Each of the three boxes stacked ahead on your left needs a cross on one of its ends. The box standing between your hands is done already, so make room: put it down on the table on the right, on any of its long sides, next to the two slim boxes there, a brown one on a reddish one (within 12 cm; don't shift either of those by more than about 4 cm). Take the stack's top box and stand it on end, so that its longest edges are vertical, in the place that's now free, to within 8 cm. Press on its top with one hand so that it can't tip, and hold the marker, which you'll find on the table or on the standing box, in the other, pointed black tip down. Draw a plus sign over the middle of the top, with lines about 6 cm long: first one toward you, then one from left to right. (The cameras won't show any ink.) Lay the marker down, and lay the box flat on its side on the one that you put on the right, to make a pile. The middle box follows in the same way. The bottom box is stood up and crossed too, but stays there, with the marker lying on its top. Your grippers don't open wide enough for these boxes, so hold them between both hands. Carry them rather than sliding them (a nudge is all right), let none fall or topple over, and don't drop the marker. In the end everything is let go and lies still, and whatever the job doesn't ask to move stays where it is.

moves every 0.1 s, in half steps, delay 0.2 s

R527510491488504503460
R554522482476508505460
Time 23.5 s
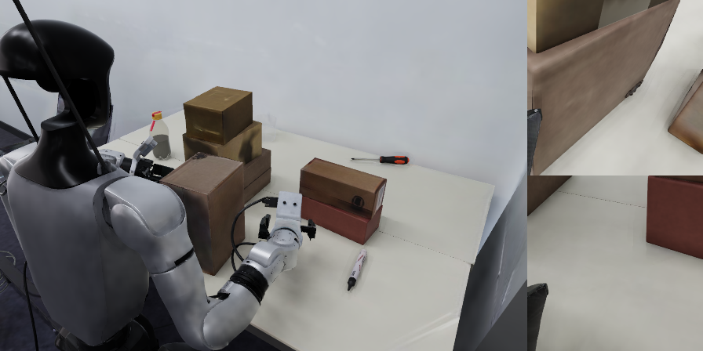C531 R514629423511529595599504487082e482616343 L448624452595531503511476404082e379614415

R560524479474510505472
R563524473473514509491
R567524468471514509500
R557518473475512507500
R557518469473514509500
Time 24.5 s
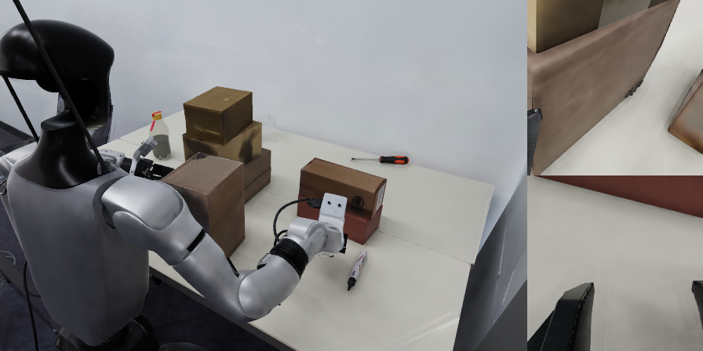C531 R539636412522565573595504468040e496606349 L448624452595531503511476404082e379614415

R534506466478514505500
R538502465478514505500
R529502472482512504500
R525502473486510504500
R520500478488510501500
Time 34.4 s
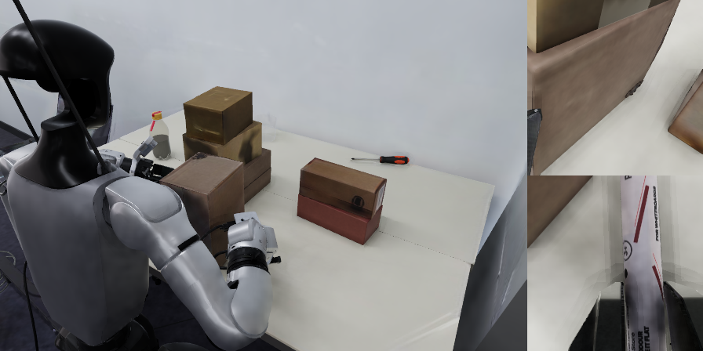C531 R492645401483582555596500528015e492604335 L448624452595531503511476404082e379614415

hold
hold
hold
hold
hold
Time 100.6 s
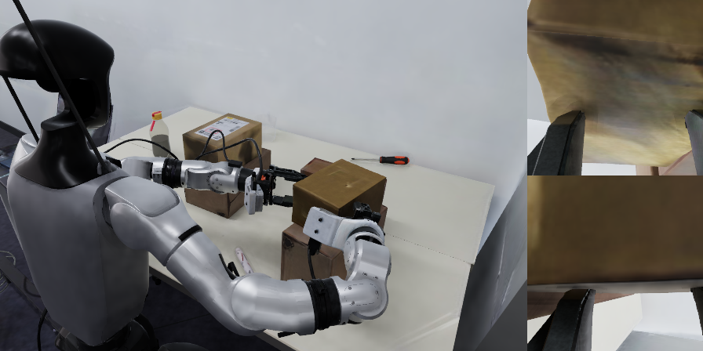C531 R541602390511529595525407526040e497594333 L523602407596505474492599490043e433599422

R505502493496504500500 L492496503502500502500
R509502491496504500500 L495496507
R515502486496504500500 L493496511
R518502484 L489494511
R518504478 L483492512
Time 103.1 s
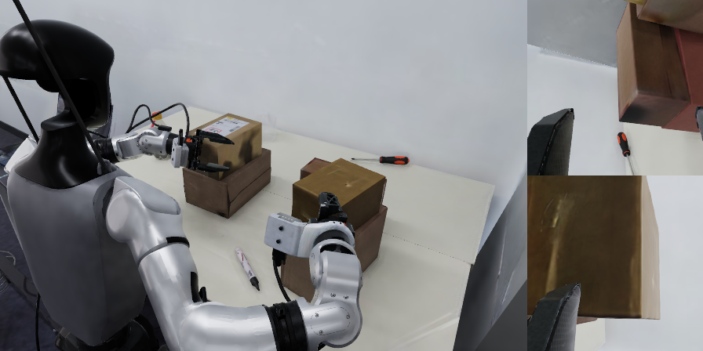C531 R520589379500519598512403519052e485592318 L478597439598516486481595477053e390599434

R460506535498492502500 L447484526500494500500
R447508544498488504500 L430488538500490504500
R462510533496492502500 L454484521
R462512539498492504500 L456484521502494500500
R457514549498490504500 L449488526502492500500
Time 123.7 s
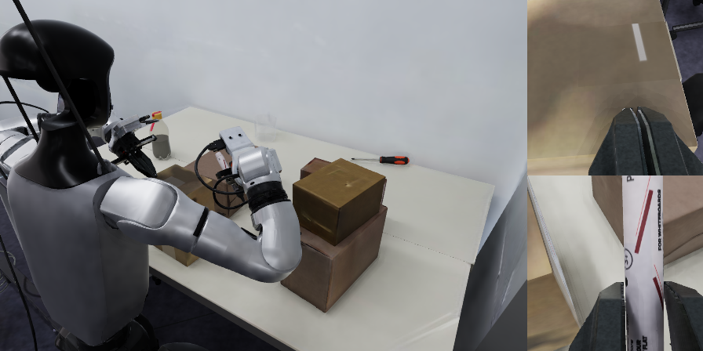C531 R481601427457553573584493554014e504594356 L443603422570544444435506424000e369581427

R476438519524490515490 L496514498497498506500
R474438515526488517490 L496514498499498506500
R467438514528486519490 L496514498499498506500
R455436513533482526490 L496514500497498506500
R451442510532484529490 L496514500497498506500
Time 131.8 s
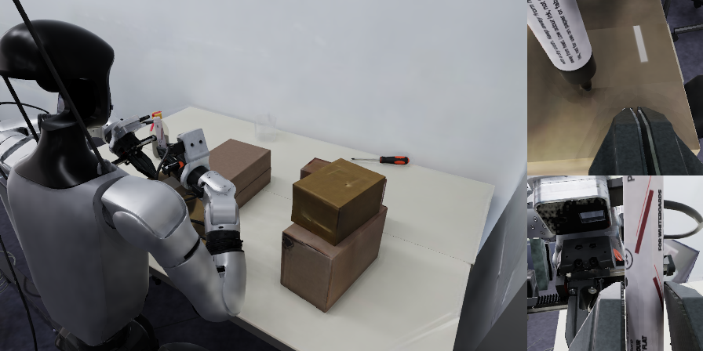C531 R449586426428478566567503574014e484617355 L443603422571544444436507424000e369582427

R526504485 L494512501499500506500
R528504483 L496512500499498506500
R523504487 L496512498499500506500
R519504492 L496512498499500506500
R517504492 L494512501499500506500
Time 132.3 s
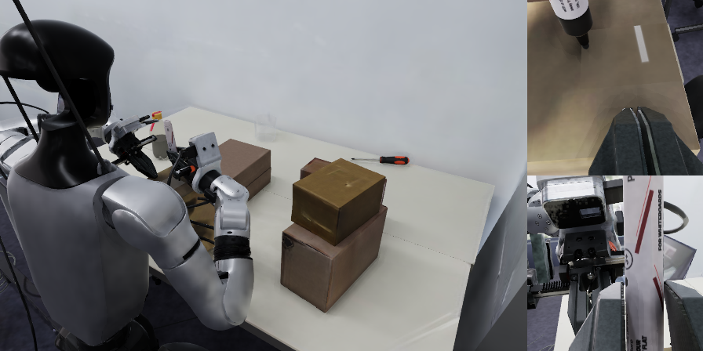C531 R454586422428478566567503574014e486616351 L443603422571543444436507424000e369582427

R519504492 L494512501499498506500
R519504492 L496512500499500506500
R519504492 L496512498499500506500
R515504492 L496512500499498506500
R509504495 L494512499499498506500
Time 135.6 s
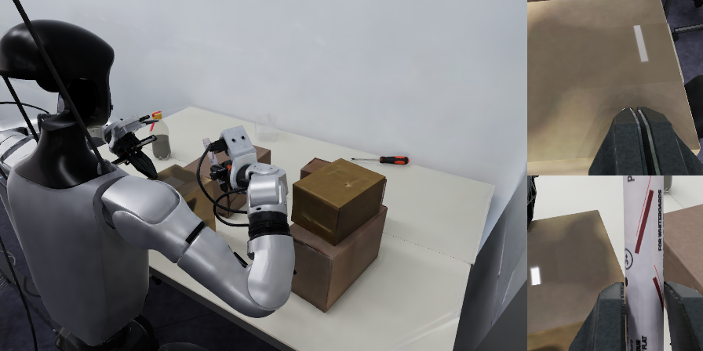C531 R478597419442531575579500561014e500597343 L443603422571544444436506424000e369582427

R540562501473514473490 L496512500499498506500
R538568498471514473490 L496512500499498506500
R529574491471512475490 L496512498499500506500
R522574483471508477490 L494512501499500506500
R513548488480504484490 L494512501499500506500
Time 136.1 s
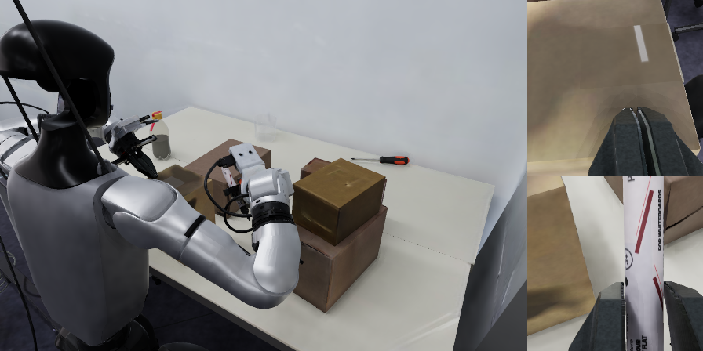C531 R486613417458559569585499552014e502593343 L443603422571544444436506424000e369582427

R508546483482500484490 L496512498499498506500
R507552477480500482490 L496512498499498506500
R506548479482498484490 L496512500499498506500
R503550473480496484490 L494512501497500506500
R502552470478496484490 L494512499497500506500
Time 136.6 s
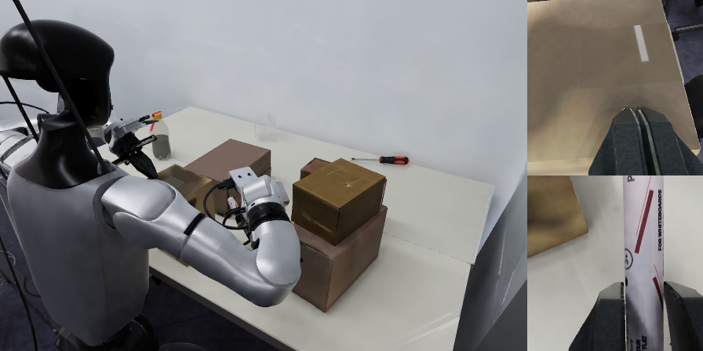C531 R488627411468576556587500550014e503591343 L443603422571544444436507424000e369582427

R503548471480494484490 L496512498497500506500
R501544476482494488490 L496512498499498506500
R502536482485492490490 L496512498499498506500
R500532484487492489490 L494512501499498506500
R503524490491494491490 L494512501497500506500
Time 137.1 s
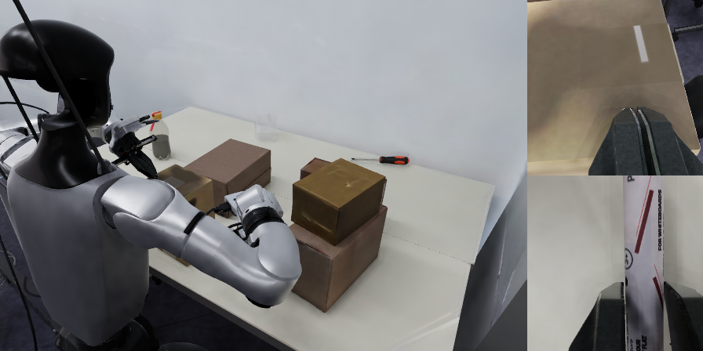C531 R489638403473588540585502552014e503591344 L443603422571544444436507424000e369582427

R501520492493494493490 L494512499497500506500
R500508502500496496490 L496512498499500506500
R499506508 L496512498499498506500
R497506512 L496512500499498506500
R497510512504496500490 L494512501499500506500
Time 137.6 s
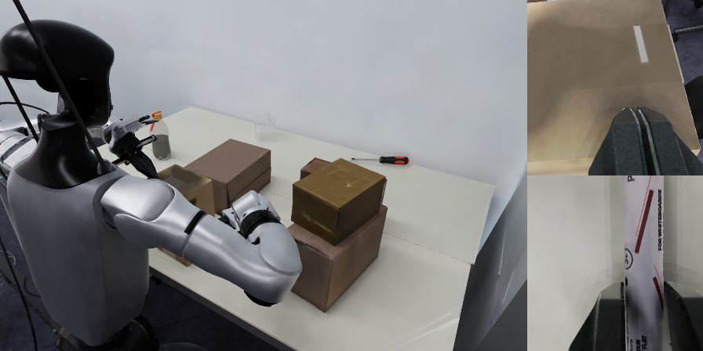C531 R489643399477592532584502554014e503592345 L443603422571543444436507424000e369582427

R497510512504496500490 L494512501499500508500
R498510514504496500490 L496512500499498506500
R496504517506496499490 L496512498499498506500
R496498515508496499490 L496512498499498506500
R496492515508496499490 L494512499497500506500
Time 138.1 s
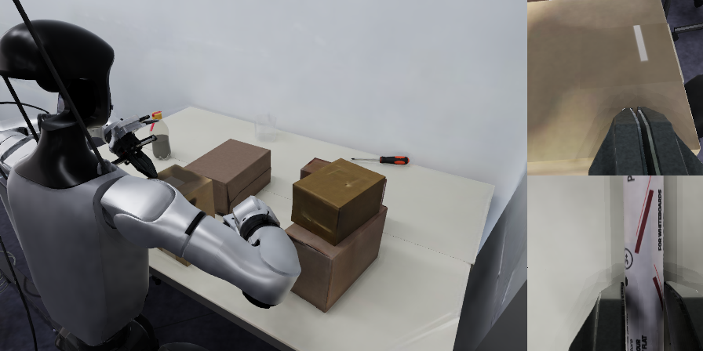C531 R489647399477592531584503554014e503593345 L443603422571543444435507424000e369582427

R496492515508498501490 L494512501497500506500
R496492515506498501490 L494512501497498506500
R496492515506498501490 L496512498499498506500
R497492512506498499490 L496512498499498506500
R499494508 L494512499499500508500
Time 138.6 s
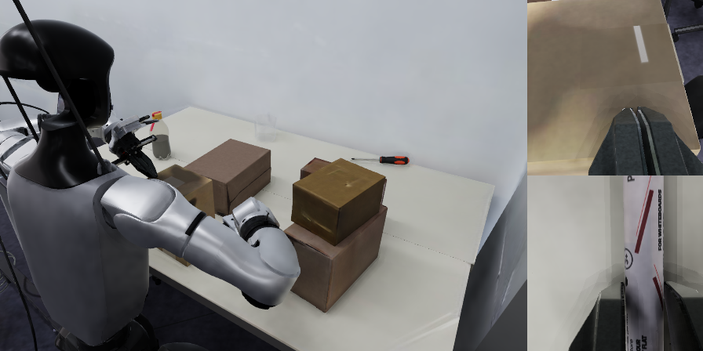C531 R489647400477592532584502554014e503593345 L443603422571543444436507424000e369582427

R499496506 L494512501499500508500
R500498504 L494512501499500508500
L496512500499498506500
L496512498499498506500
L496512498499498506500
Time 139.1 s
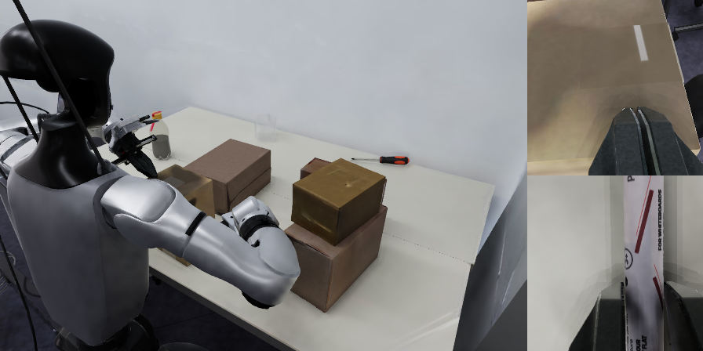C531 R489646401477591534584501555014e503593345 L443603422570544444436506424000e369582427

L496512498497500506500
R500500500500500500526 L494512499497500506500
R500500500500500500526 L494512501497500506500
R500500500500500500521 L494512499499500506500
L496512498499500506500
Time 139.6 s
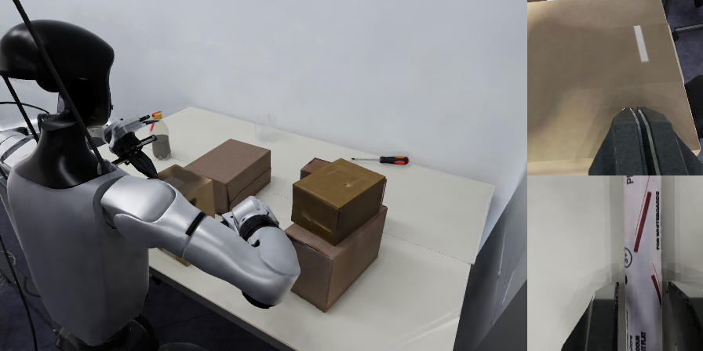C531 R489646401477591534584501555036e503593345 L443603422570544444436506424000e369582427

L496512498499498506500
L496512500499498506500
L494512501499498506500
R500488500 L494502501497500506500
R500476500 L494494499499500506500
R498462498 L496482498499498506500
R499454494 L498470498
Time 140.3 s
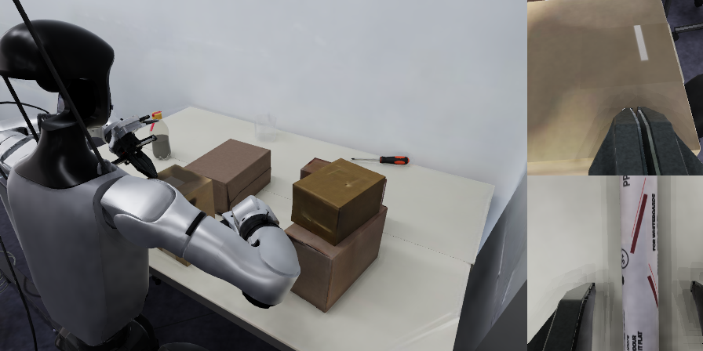C531 R489644402478591535583499555039e503593346 L443603422570545444436505424000e369581427

R490460499499498508513 L495468507498500498540
R482472502502496514513 L488476518498500496540
R467472510507494527508 L480488535500498496540
R460466517510490535500 L475492543499496494523
R458460519513488539500 L477506543501494494509
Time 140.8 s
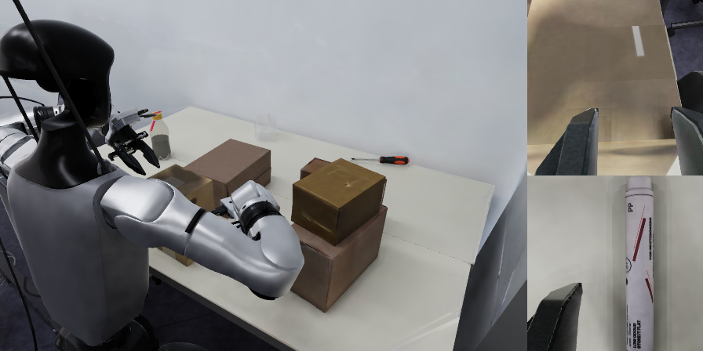C531 R486636403471589536582504557052e504590346 L440600425570546445437502422044e369579426

R456458519513488541500 L480518539501494494500
R456456517515486541500 L489530527501496494500
R457458513513486543500 L492540521499498494500
R463460510513486539500 L497552512
R469466508512488535500 L499550508498500498500
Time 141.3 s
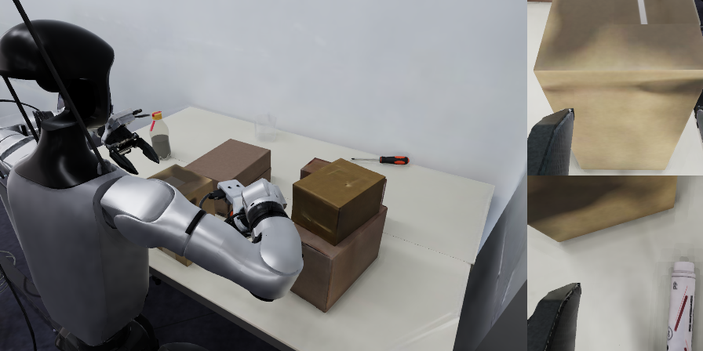C531 R477627407441571540571522567052e503592346 L436606433574543448441502419053e368582425

R474472505511490527500 L500544504
R482478504509492523500 L502534502498500498500
R486480504506494517500 L504528500
R490486501504494516500 L504522498
R490488499503496512500 L504518498500502496500
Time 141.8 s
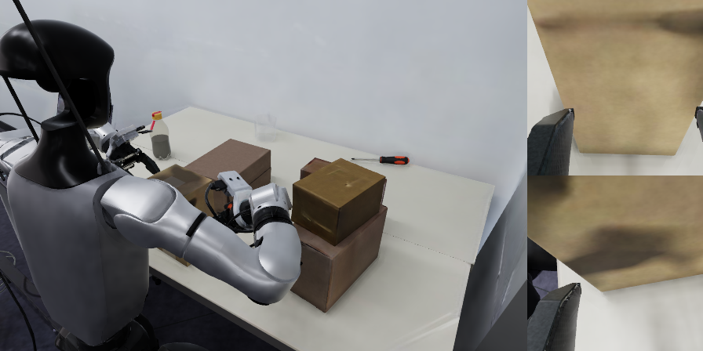C531 R473623408428557540563528573052e503593346 L437614434574541447442500418053e369588426

R490488501503496512500 L504516498
R492490499501498508500 L504510498
R494492499501498510500 L502508498
R494490499503496510500 L504510496500504498500
R494492501503498508500 L504510496
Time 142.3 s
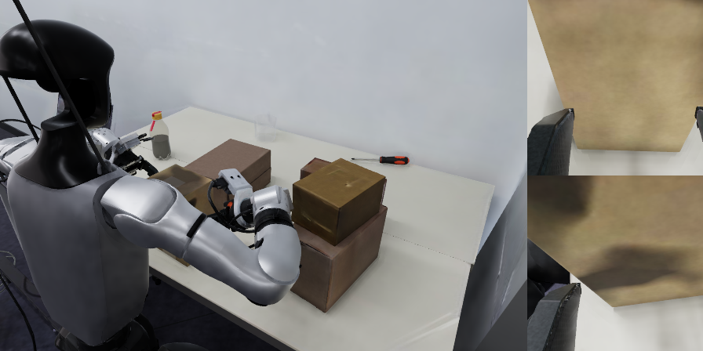C531 R471621408424553539559530575052e503594346 L437618434575541447442500418053e370591426

R496494500501498506500 L504504496
R498496498 L502498498
R498498498 L504496498
R498498498 L504494498
L504494498
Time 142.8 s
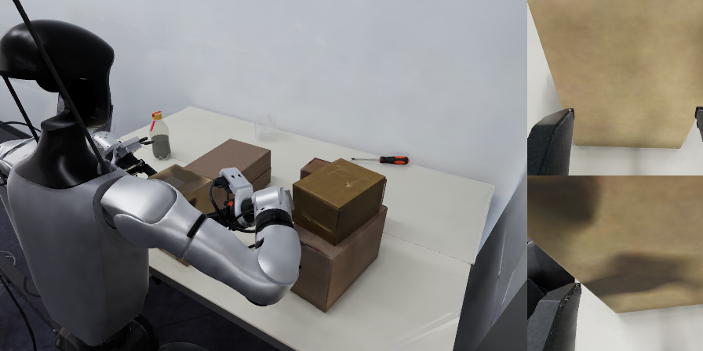C531 R471620409422550539557530576052e502595346 L437620434574540447442499419053e371592426

L502494498
L502496498
L502498498
hold
hold
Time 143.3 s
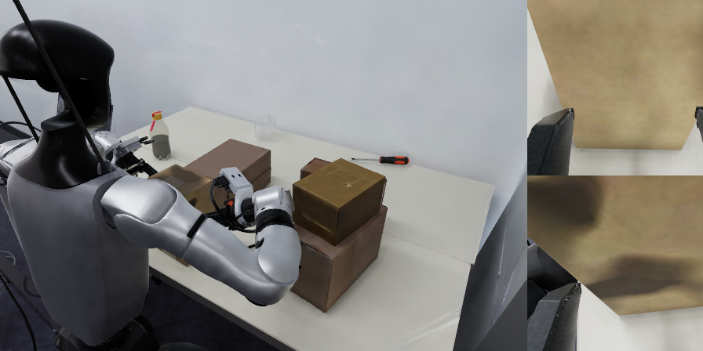C531 R470620409422549538557531576052e502595347 L437620434574540446441500419053e371592426

hold
R491500505 L511498491
R481500512 L520498484
R472500517 L529500476498498500500
R470498518 L529502474
R479500512 L520504482
R483496508504496502500 L513500486500500498500
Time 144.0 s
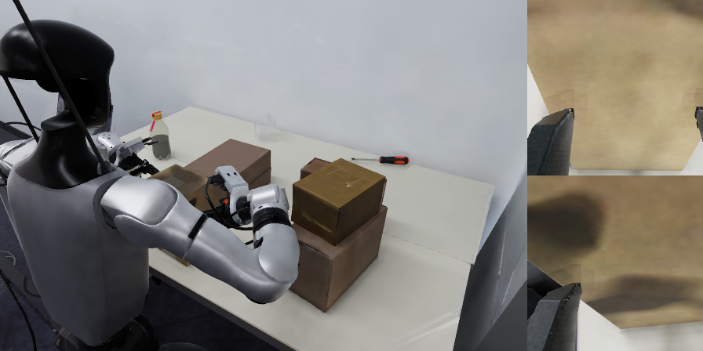C531 R467620411422549539557531576052e502596349 L442619430575538446441500419053e371592426

R484492504506494503500 L511498487500502496500
R481490506508494503500 L512494484499504494500
R479488507509494505500 L512494482497504492500
R479488507509494505500 L512494484497504492500
R479488507509494505500 L512494484497504492500
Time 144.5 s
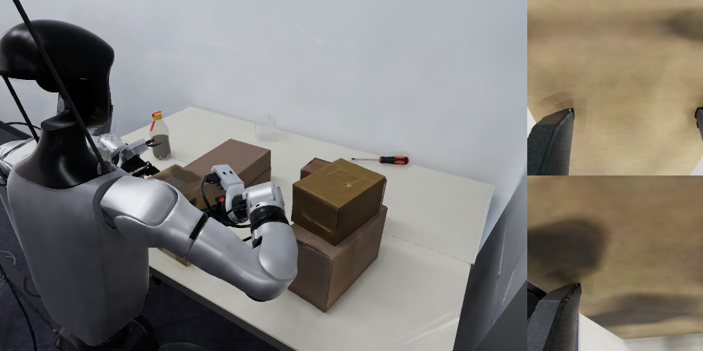C531 R466620411422549538557531576052e502597350 L442619429574539446441500419053e371592426

R479480507509494505500 L510486485497504494500
R480472504509494505500 L510478485497504494500
R480464504509494505500 L510470485497504492500
R483458506511494505500 L513464486497504490500
R483464510511494505500 L513468490497504490500
R483474508511494505500 L515476488497504490500
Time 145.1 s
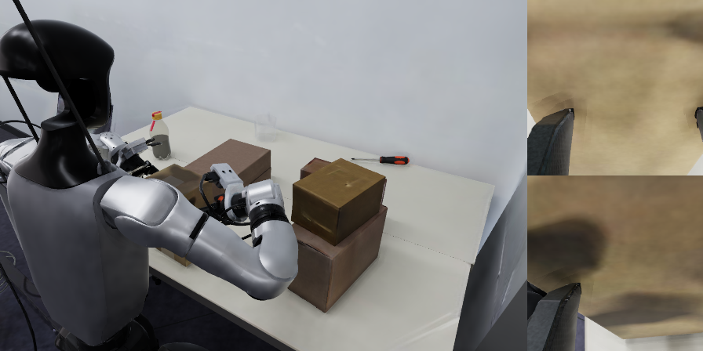C531 R466618411422549537556532576052e503596350 L442617428573540445440499420053e371591426

R483480508511494505500 L513482488497502490500
R483480508511494505500 L513484488499502488500
R483480508511494505500 L513484488499502488500
R483480508511494505500 L515484488499504488500
R483480508511494505500 L515484488499504488500
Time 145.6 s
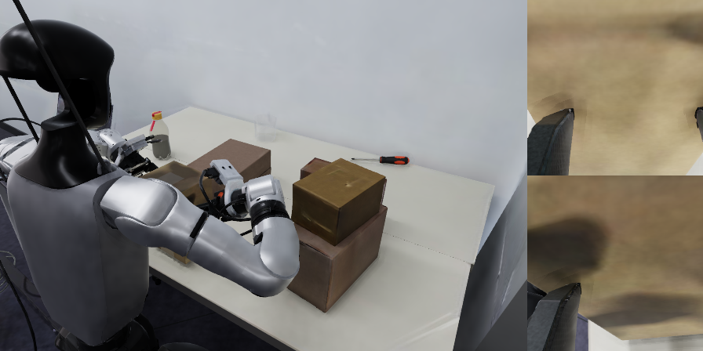C531 R466617411421550537556533576052e503595351 L442616428573541445441498420053e371590427

R483482508511494505500 L513484490499504488500
R491470505516494498500 L519472488504504483500
R496460500519494494500 L526460483508504479500
R517440492528494485500 L547438474514504468500
R535428486534494480500 L561424469520506461500
R547418487539492475500 L571414468523506455500
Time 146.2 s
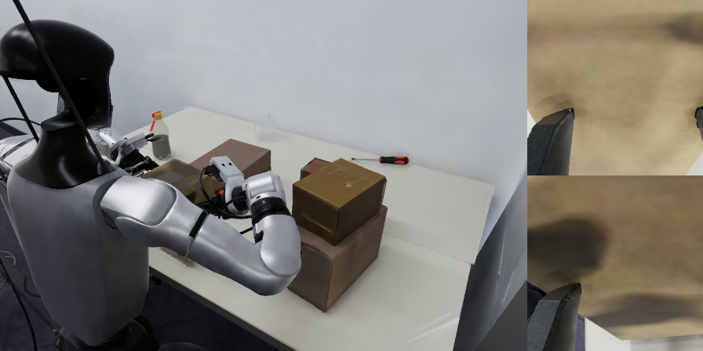C531 R469612409425553540559524578052e504591347 L446612427576538447440508420053e372591427

R549414490542492477500 L571414472523504455500
R548410494543492475500 L568414476525504457500
R548410496543492475500 L566412478525504457500
R546410499543492473500 L562412481525506459500
R544412501543492473500 L560414483525506459500
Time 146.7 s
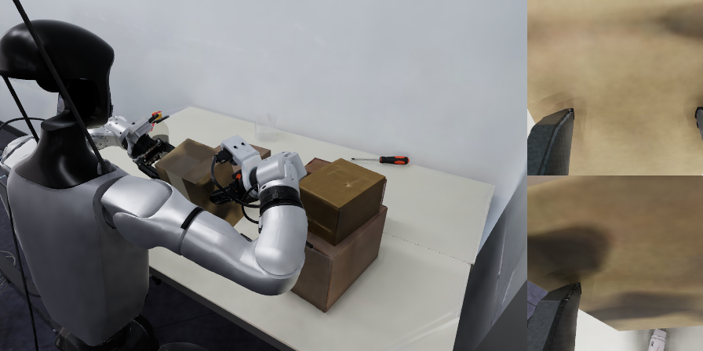C531 R483597406436557552560494580052e504583341 L459596423583528451444538426053e378592431

R542412501543492471500 L560416483528506461500
R542414501541492471500 L559418485528508463500
R540416501541494469500e499472494 L559420485530508464500
R538418502539494469500e499470494 L557424485530508464500
R538422500539494469500 L557430485530508466500
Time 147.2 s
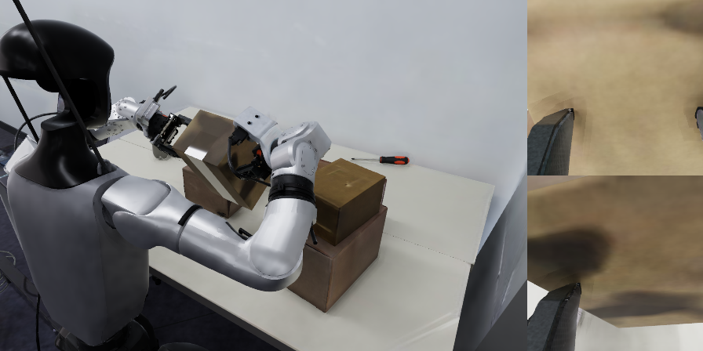C531 R495581406448555565555463575052e504579339 L471580423586519453454565440053e390591437

R536424500539494471500 L559432487532506466500
R538430498538498467500 L562440483533506468500
R540436495536498466500 L562444481533504470500
R543444493536500466500e497488492 L566452476535504472500
R545452489536502466500e495490491 L569458470535504472500
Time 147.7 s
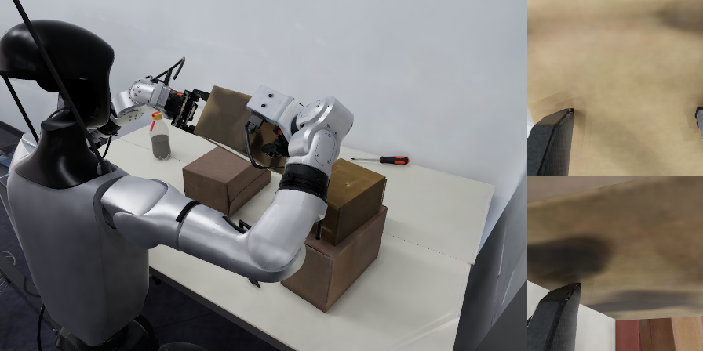C531 R505570406461549578547439563052e504576338 L482569422589513455466583457053e402587440

R550464482534504466500 L576470463535504472500
R552466478536506464500 L580474459535502472500
R555482471530508466500 L583488450531502474500
R557492467526510467500e495514491 L582498442529502474500
R541496473521506471500e495504489 L564500442524506479500
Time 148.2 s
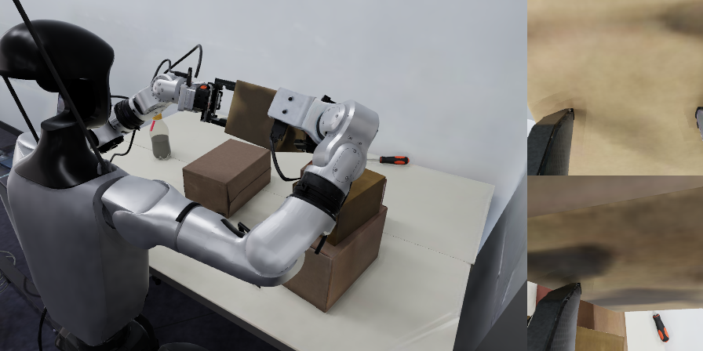C531 R520565402478538590537418544052e503577337 L497564419591510461480596479053e415584439

R539504473519506474500 L559504435522506479500
R541508471517506474500 L560508431520508480500
R548518466515510474500 L568518424520506480500
R543524469513510476500e495510495 L559522423518508482500
R531526474512508479500e495506491 L546522424516510484500
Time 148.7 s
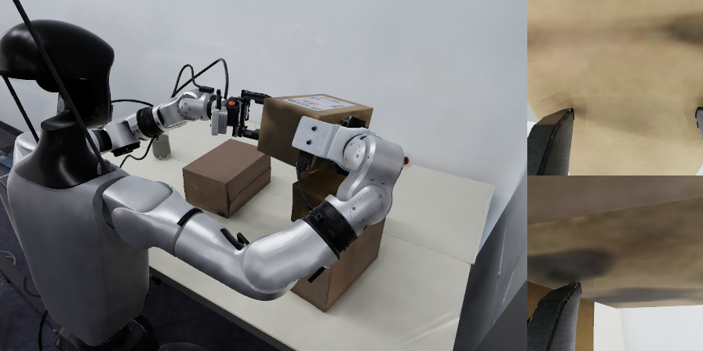C531 R533569394493530595529409531052e502581336 L512569414594506466491599491053e425584434

R520524482510504481500 L534520428515512486500
R511514491508502483500 L527510436510512485500
R507514493506500483500 L521508439509514487500
R500504500502498486500 L511500442507516489500
R492506503503494488500 L503500443505516491500
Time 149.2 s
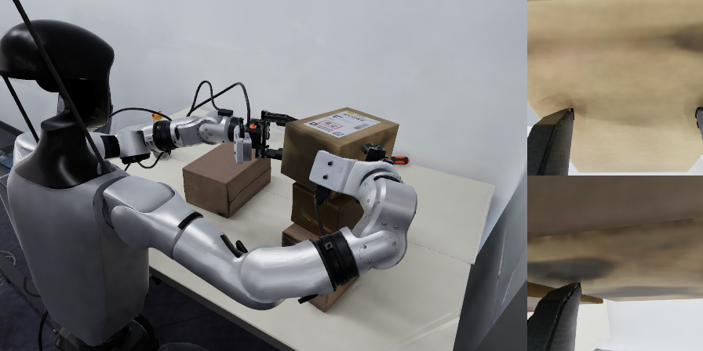C531 R540576388504525597524406523052e501584335 L520576409595502469497600498053e432586430

R489506507501494490500 L498500446505516493500
R487510508501494492500e497498494 L496502446503516494500
R487508508499494492500e497496492 L496502448503516494500
R487510510499492492500 L496504448503516494500
R487510510499492492500 L496504448503516494500
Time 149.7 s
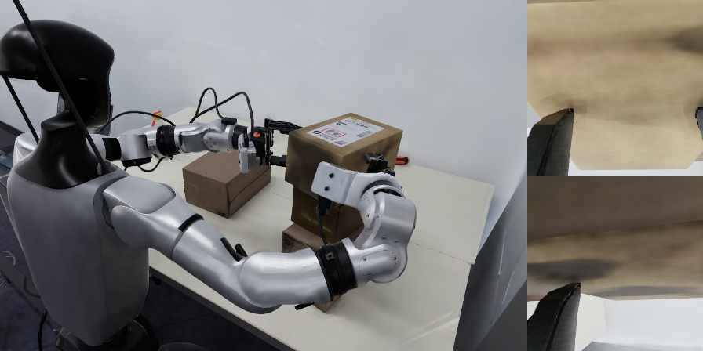C531 R541579388506524597523405522052e501586335 L521579408595502469498600499053e432587429

R487508510499492492500 L496500448504516496500
R487506508499492494500 L498496448502516498500
R487502508497492494500 L498494448502516498500
R487502508497494494500 L498494448502516498500
R487502508497494494500 L496492448502516496500
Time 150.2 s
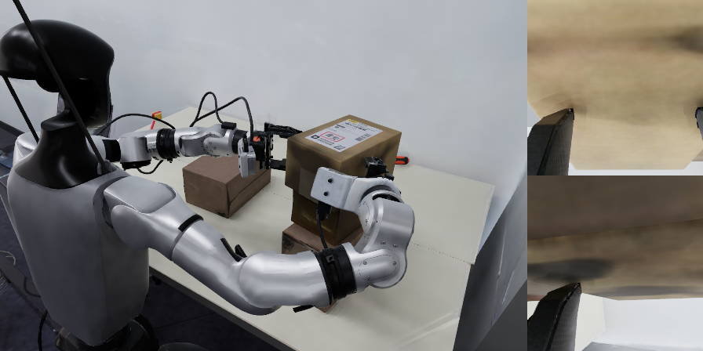C531 R541580388505523597522405521052e501586334 L521580409595501469499600499053e432588429

R487500508497494494500 L496492448502516496500
R487500510497492494500 L496492448502516496500
R487500508497492494500 L496492448502516496500
R487500508497492494500 L496492448502516496500
R487500508499492494500 L496492446504518498500
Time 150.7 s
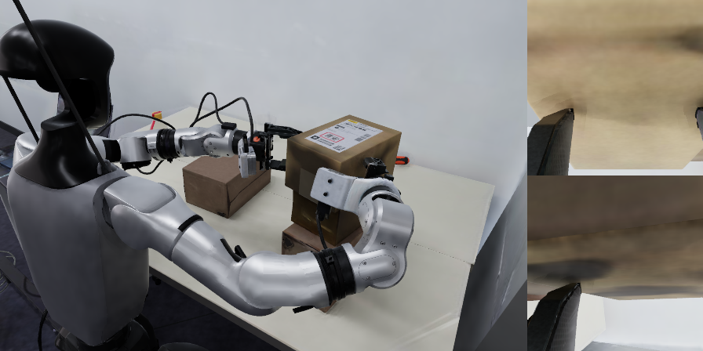C531 R541580388505523597522405522052e501586334 L521581409595501470499600499053e432588429

R487500508499494494500 L498492448504516498500
R494502503498498498500 L499494476502508498500
R502504496498500502500 L499496506502498498500
R507504491 L493494509
R513502486 L489494513
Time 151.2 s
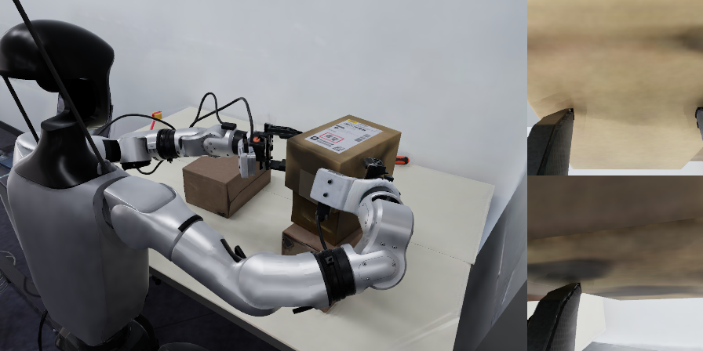C531 R541581388505523597522405522052e502586336 L521581408595501469499600499053e431589429

R520498482 L484494518
R522500479 L482494518
R508518469495502505513 L479492525498498498513
R491540459489504509513 L477492531498496498513
R474552451487502514508e468506435 L471492544496492498508
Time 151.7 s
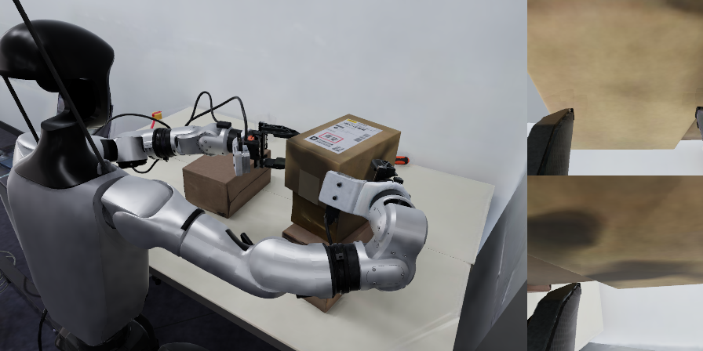C531 R544581384504522597523405520057e502585338 L517581413595501470499600500058e428589432

R465540460495498513500e467502439 L466494552496490498500
R463540460498498514500 L462494557494490499500
R473520477501498508500 L476490537496494498500
R471524479501498508500 L472490539496494498500
R465530480499498508500 L466494550496490498500
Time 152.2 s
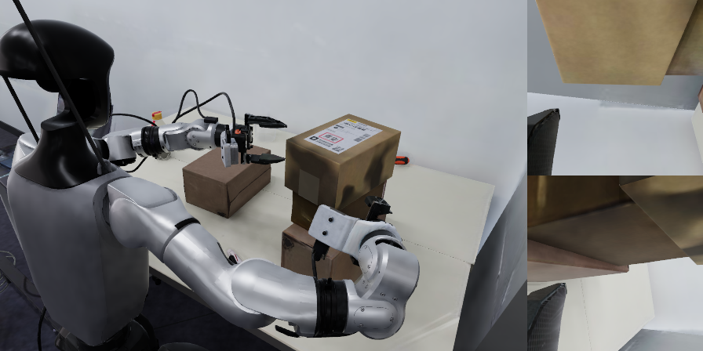C531 R538594373503532595535411529065e497586328 L510583425597502478497600496066e420591435

R459546473495500513500 L455498566496486498500
R470530483495498509500 L471492542498492496500
R469524494497498506500 L468492540498492496500
R464526498497496508500 L461494549498490498500
R453536497493496513500 L451498564498484498500
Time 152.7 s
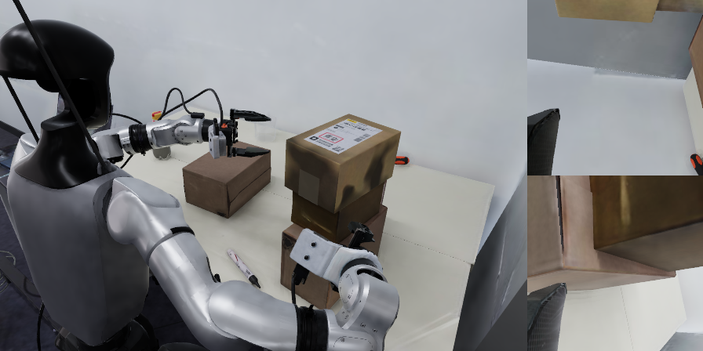C531 R530602369499535594541415532065e490588321 L502585437599503486496600493066e411592438

R468522502495498509500 L468492540500490496500
R465516512497498506500 L466494538500490498500
R460514521497496506500 L459494545500488498500
R449520526497494508500 L447498561500484498500
R464514518496496504500 L464494540500490496500
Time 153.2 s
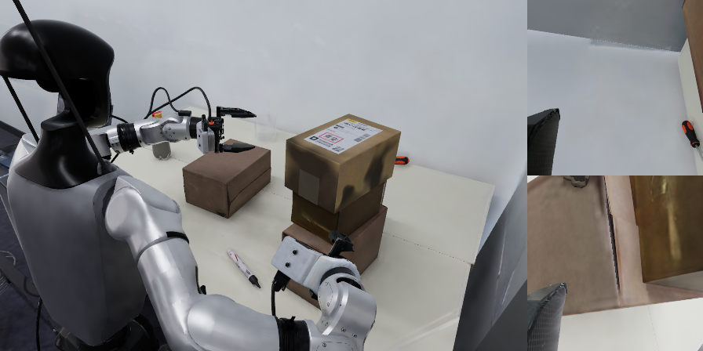C531 R521607371494537593546419535065e485589317 L492587449600505496494599491066e403592439

R463510526498496504500 L462494539502490496500
R458508537498496504500 L455498547502488498500
R447510548499494506500 L443502563502482500500
R464506534 L463494543502488498500
R462504541498496502500 L462498541502488498500
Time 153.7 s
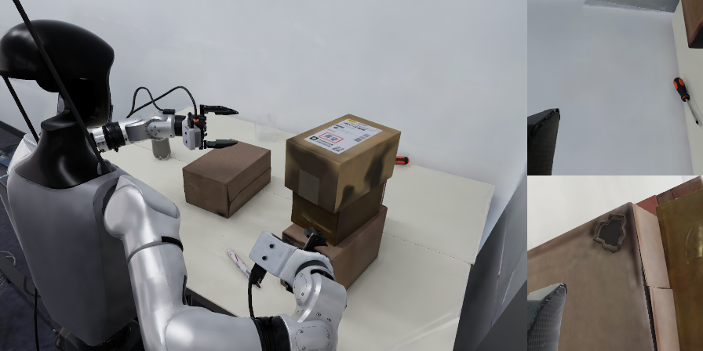C531 R511609379489536592547420537065e480590315 L482590459600507505494599491066e395592438

R457506549498496502500 L457502545502486498500
R447506563498494502500 L444506557502482498500
R463504545 L460498541502488498500
R465504546500496502500 L464500536504488498500
R464504555 L460504539504486498500e483506492
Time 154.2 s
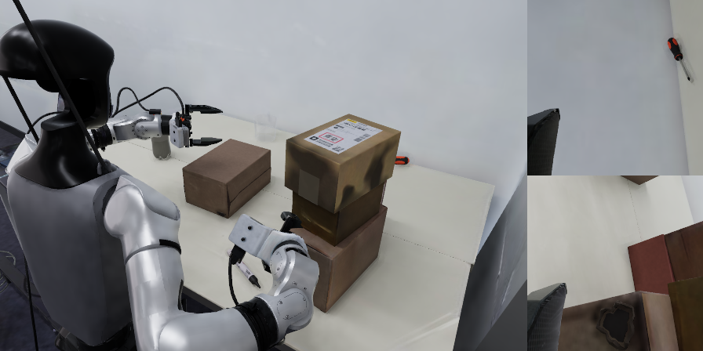C531 R503609389485536592546420539065e479592315 L473592467599508514493599491066e389591437

R456504570502494502500 L449510548504482500500
R467506548 L464500536504488500500
R470508550500496500500 L466500536506488499500
R468508556500498498500 L464508536504486500500
R460506573502496496500 L455516544504484502500
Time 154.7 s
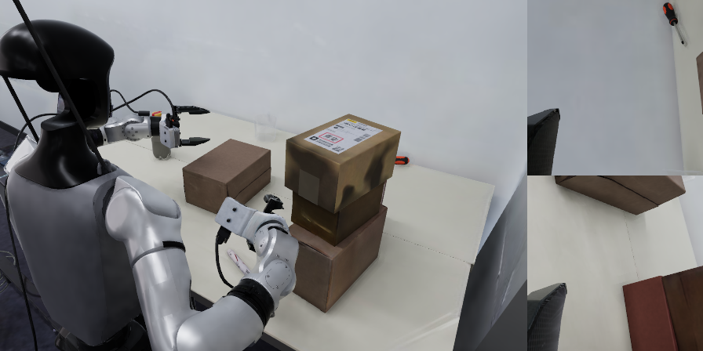C531 R496608402482533593545419538065e483596319 L465596474597509523493599491066e385592435

R472510550 L467508532504488500500
R474516549498498498500 L469512530504488500500
R474518557500498496500 L467516530502486502500
R468516574501498494500 L460524537502482504500
R477518549 L471512530504486502500
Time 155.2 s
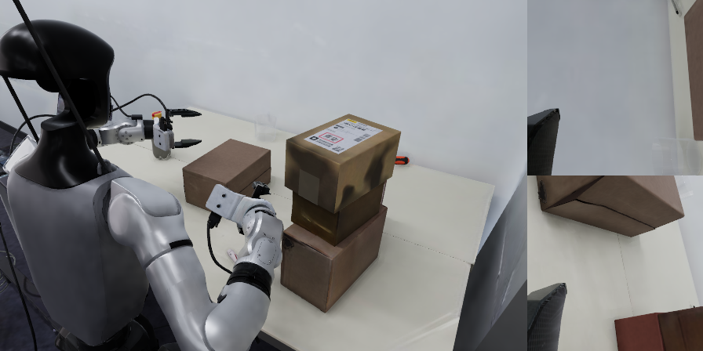C531 R491608414480531593541417537065e488600326 L458600479595511530492599491066e383592434

R482524550499500494500 L473518527504486500500
R483526560503500492500 L471524528502486502500
R483526577505500489500 L467536530500484502500
R488528552499502492500 L476524523502488502500
R496534549501504488500 L482532518500488502500
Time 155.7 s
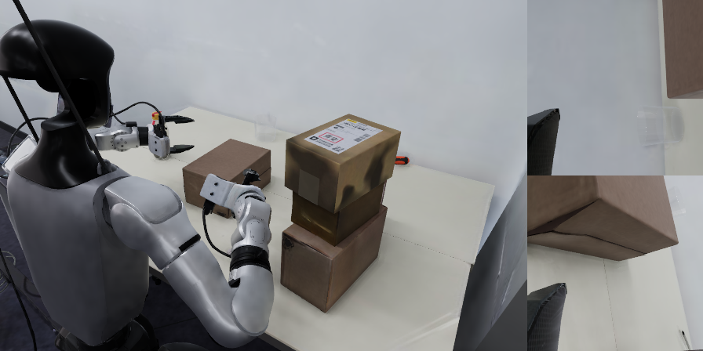C531 R487611429480529594537414534065e492606339 L452606484592512538491599490066e381593433

R499536559504504485500 L486540516500486504500
R501538574506504483500 L484552516498484504500
R498532551503502488500 L487536514500488504500
R505538546504504485500 L491538509498488504500
R510540551508506481500 L495548507498488504500
